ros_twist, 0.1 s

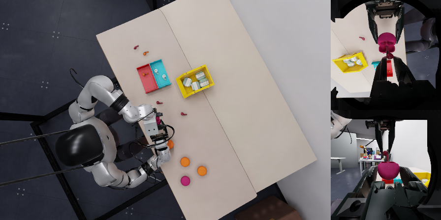R 258 -27 154, 15 95 26, 99 -16 3, 49. L 255 10 200, 6 -5 -100, -98 21 -7, 15. Camera 290 -60 1077, 3 8 -100, 92 -40 0

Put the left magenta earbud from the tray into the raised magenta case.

right_twist: {linear: {x: 0.000, y: 0.000, z: 0.000}, angular: {x: 0.00, y: 0.00, z: 0.00}}
right_gripper: {position: 0.006}
left_twist: {linear: {x: -0.002, y: -0.015, z: -0.016}, angular: {x: 0.00, y: 0.00, z: 0.00}}
left_gripper: {position: 0.009}
